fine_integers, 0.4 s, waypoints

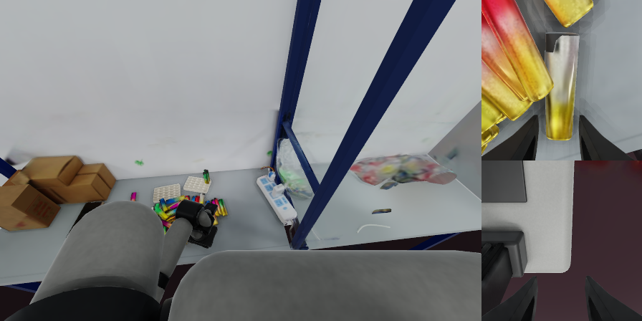R 67 -198 -167, -1 0 -100, 1 -100 0, 38. L 327 200 17, 7 -2 -100, -29 -96 0, 31. Base. Camera 64 62 717, 70 1 -72, 0 -100 0
6661,-19837,-16745,31384,80,-138,3835,32714,19971,1739,30966,-4657,1074,3120,0,0,0

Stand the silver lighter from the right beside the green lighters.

6598,-19839,-16749,31371,99,-310,3789,32634,19955,1161,30893,-4656,1158,3092,-29,0,1
